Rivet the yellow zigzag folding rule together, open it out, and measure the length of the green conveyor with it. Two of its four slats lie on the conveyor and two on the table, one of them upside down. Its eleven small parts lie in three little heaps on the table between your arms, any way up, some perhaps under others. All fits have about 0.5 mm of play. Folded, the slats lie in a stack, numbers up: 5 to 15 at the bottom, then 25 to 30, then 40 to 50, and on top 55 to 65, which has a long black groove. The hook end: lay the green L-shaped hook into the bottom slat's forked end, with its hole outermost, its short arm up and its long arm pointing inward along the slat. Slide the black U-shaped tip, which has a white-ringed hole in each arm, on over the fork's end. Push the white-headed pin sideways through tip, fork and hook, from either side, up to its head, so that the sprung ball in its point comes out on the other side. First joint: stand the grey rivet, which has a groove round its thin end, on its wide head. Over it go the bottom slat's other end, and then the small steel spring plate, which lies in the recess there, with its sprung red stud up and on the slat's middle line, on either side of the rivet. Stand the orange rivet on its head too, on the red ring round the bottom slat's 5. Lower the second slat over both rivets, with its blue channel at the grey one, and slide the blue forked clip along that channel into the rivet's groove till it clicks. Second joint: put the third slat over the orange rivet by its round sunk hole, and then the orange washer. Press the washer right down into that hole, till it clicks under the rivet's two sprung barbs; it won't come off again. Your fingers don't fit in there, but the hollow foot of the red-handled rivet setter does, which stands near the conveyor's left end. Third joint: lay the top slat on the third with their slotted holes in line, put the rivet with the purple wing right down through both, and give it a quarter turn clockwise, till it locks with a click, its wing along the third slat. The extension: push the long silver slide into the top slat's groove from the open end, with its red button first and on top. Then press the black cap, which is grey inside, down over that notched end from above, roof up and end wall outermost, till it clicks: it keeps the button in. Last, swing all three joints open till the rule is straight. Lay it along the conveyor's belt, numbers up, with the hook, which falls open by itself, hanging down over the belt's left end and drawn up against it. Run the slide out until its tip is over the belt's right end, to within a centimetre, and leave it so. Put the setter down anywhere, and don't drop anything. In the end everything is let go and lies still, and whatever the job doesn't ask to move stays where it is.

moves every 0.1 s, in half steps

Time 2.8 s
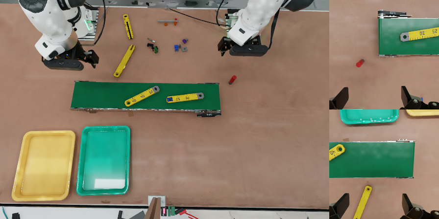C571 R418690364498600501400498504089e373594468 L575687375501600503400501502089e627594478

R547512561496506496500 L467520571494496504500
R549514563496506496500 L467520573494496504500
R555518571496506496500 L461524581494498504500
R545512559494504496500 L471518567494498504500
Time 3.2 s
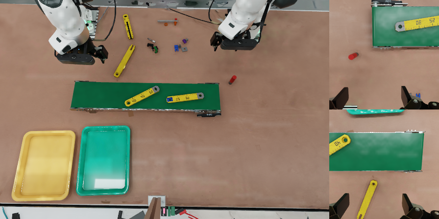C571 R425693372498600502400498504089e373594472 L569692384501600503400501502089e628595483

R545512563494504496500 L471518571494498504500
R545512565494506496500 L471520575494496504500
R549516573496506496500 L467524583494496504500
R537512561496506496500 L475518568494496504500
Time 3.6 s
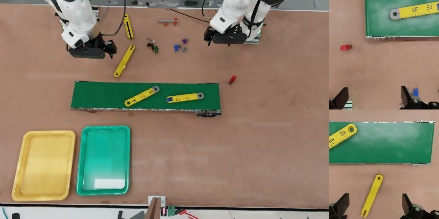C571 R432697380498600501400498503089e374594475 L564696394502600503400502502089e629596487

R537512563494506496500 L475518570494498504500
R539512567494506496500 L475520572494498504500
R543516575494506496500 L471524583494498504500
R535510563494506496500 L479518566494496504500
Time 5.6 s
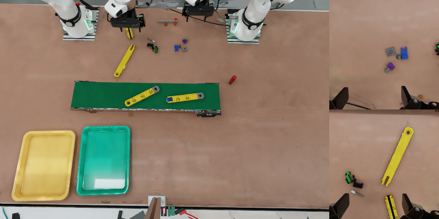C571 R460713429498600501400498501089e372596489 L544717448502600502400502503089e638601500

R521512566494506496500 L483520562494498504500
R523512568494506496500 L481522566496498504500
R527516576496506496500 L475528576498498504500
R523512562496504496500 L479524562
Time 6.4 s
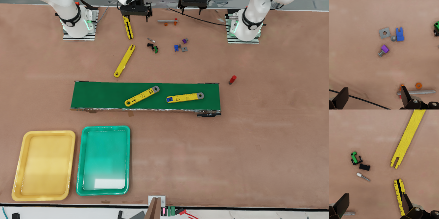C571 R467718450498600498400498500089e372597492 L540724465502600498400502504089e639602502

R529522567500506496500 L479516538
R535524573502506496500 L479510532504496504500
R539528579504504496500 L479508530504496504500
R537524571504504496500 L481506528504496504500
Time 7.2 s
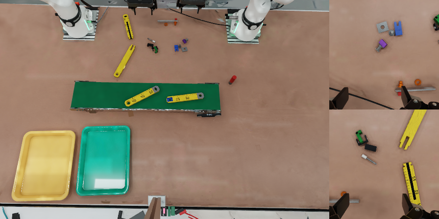C571 R473724467499600498400499500089e375597491 L538726469501600498400501504089e638602502

R529506535504504498500 L486500514506498502500
R526504524 L486500512
R524502518 L488500510
R522502516 L492500508
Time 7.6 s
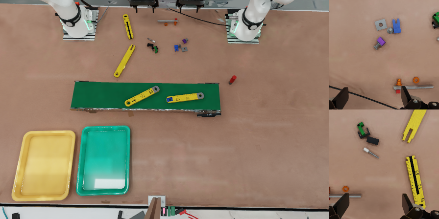C571 R475725471500600499400500501089e376597490 L537726470501600500400501503089e637601501

R522504516 L496500504
R522504516
R520502510
R518500506
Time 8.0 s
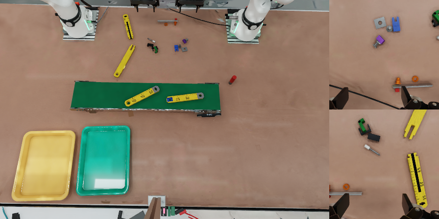C571 R476726473500600499400500501089e377596489 L537726471501600501400501503089e636601500

R516498502
R516498500
R516498500
R514498500
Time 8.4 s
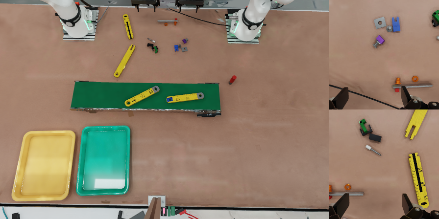C571 R477726473500600499400500501089e378596488 L537726471501600501400501503089e636601500

R508500502
R504500502
hold
hold
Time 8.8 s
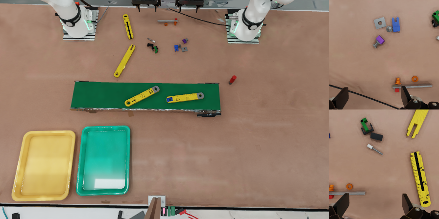C571 R478726473500600500400500502089e379596486 L537726471500600501400500503089e636601500

hold
hold
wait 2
R508504490498490500460 L507498470498506500500
R520508484498480500460 L515498440498512500500
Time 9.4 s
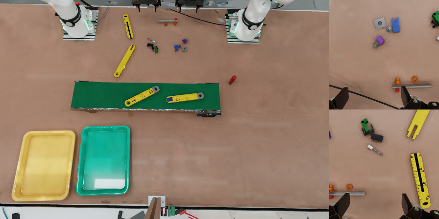C571 R478726472500600498400500500079e379596485 L536726470500600501400500503089e636601500

R530512479500474500460 L522500414498520500500
R528512489504478500460 L525502418496518498500
R532514491508474500468 L528506409494520498500
R534516491510470502475 L528506407494522498500
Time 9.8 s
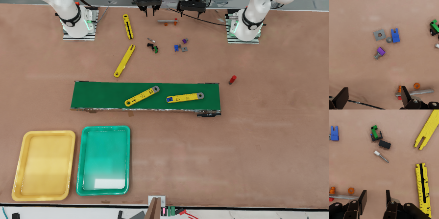C571 R482727469501600495401500489030e383596479 L538725460499600502401499510089e635600498

R536516489508466502487 L530506397494524498500
R530514495510472502500 L526506416496520496500
R532516497512472502500 L526508414496522496500
R532516495510470502500 L526510412496524496500
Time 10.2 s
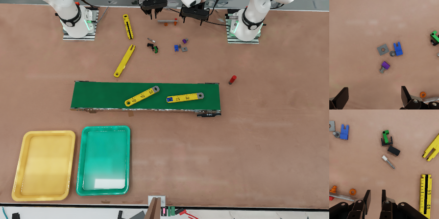C571 R487729466501600495403500475023e388597466 L541724447498600501402498519089e634599497

R534518491508466502500 L528512403498526496500
R526516494508474502500 L523514422498520496500
R524518496508472504500 L523516420500520496500
R526518494506468504500 L524516416498524494500
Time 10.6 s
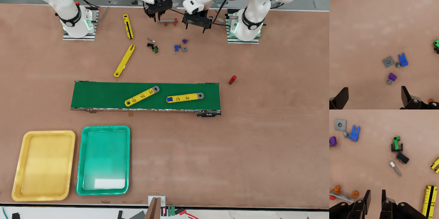C571 R491730463503600497407501464023e392599455 L544724436498600500404498528089e632598494

R528518491506462504500 L526514406498526494500
R520516496506470506500 L521512422500522496500
R520516494504468506500 L521512422502522496500
R522518490504466506500 L519510418502524496500
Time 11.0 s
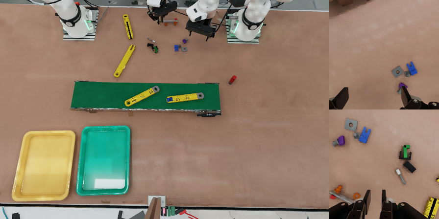C571 R496732460504600498412502452023e395602448 L549725424499600500407499536089e629596490

R526518488502462506500 L520508406500526496500
R520516492502470506500 L515508424500522496500
R522518492504468508500 L517510422502522496500
R524520492502466508500 L521510418502524496500
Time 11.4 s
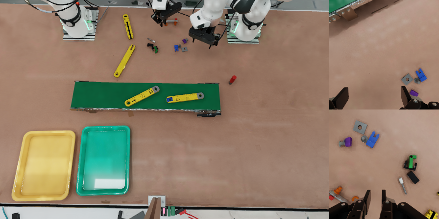C571 R500733457504600498420502440023e398605443 L552725413499600499411499545089e626595484

R528520487502462506500 L526508408500526496500
R522518492502468506500 L521508424500522496500
R522520492504468506500 L523510422502522496500
R522520490502466506500 L527510420502526496500
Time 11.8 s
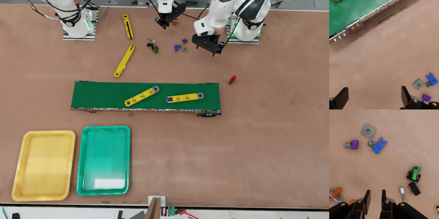C571 R504735455504600498428501430023e402609438 L556725402499600499415499553089e624594479

R528520487502462506500 L532508407500528496500
R520518492502468506500 L525510424500522498500
R522518492502468506500 L529510423502522498500
R524518492500466506500 L533510421502526496500
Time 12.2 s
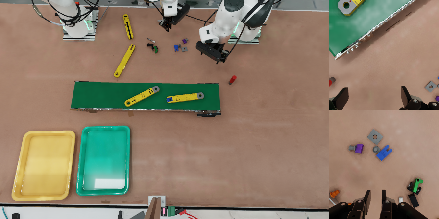C571 R508737452504600499438501421023e405612435 L561725392498600500420499560089e623594473

R528520487500462506500 L538510409500530496500
R522518494500468506500 L531510425500524496500
R524518492502468506500 L535510423500524496500
R526520492502464506500 L539512421500526496500
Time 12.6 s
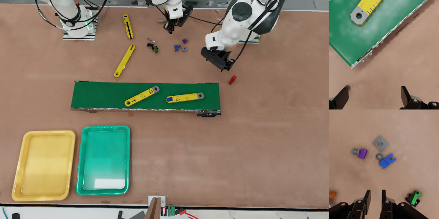C571 R512738449504600499449501414023e408616432 L567724382499600500427499568089e622594468

R528520487500460506500 L546510413500528496500
R522518492500468506500 L537510427500524496500
R524518494502468506500 L541510425502524496500
R526518492502466506500 L543512423502526496500
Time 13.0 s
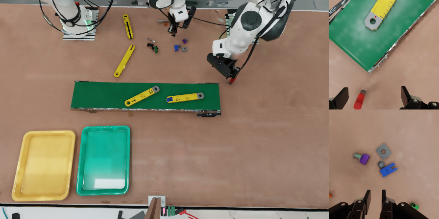C571 R516740446504600499460500408023e410619430 L573724374498600499433499574089e622594463

R530518487500462506500 L550510415500530496500
R524518492500468506500 L543510429502524496500
R524520494500468506500 L545512427502524496500
R524522496500466506500 L549512425502526494500
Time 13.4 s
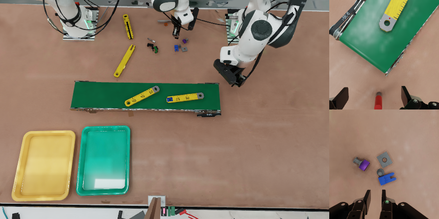C571 R521742443504600499474500403023e413624427 L580724363498600499442499581089e622594456

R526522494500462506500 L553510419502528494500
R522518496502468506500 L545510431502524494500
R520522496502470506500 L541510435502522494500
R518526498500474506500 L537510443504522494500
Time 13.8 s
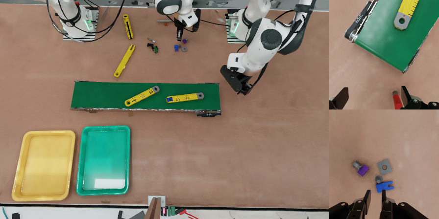C571 R525744440504600499486500401023e416628426 L586725353498600498450500586089e622595451

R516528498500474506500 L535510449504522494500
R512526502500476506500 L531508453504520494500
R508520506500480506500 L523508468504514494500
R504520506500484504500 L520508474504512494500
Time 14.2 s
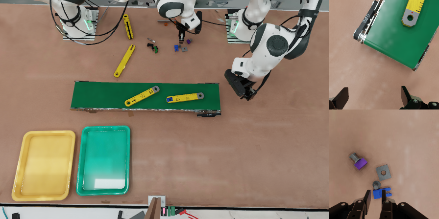C571 R527747439503600499492500400023e418631425 L590725348498600498455500589089e622596447

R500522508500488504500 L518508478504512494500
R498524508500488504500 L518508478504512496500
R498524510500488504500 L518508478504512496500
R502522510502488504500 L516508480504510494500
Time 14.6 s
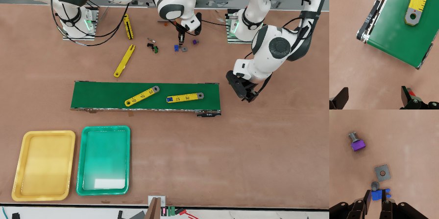C571 R527750439502600499493499400023e419633424 L591725346498600498457501590089e622596446

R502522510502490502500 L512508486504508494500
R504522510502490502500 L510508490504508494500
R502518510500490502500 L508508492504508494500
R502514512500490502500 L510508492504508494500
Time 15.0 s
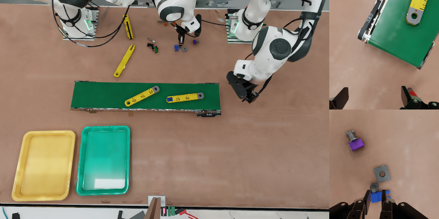C571 R526752438502600499494500400023e420634424 L592725345498600499457500591089e622596445

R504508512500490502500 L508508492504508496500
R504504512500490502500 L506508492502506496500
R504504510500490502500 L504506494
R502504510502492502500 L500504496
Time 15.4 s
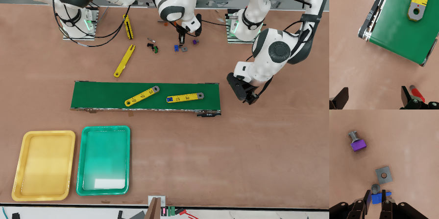C571 R527753439502600499496499400023e421634425 L593726344500600500460500592089e622597443

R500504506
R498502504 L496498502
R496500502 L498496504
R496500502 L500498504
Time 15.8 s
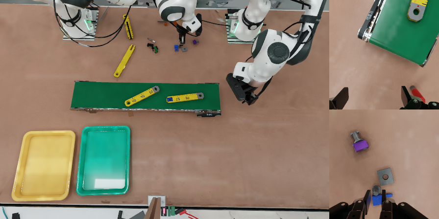C571 R528753440502600499498499400023e421635425 L593726344500600500460500592089e622597442

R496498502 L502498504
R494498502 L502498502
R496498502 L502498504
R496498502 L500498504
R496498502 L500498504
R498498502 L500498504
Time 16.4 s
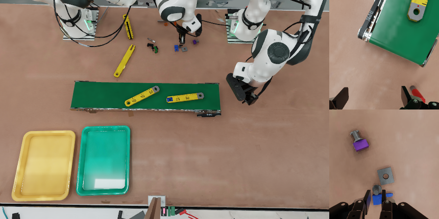C571 R527753440501600500498500400023e421635425 L593726344500600500460500592089e622597442

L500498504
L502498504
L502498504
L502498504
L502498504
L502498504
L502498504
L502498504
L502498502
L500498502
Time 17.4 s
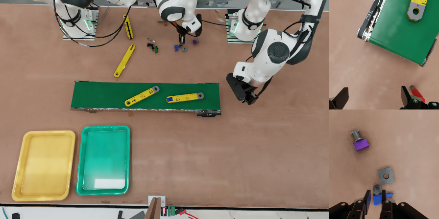C571 R527753440501600500498500400023e421635425 L593726344500600500460500592089e622597443

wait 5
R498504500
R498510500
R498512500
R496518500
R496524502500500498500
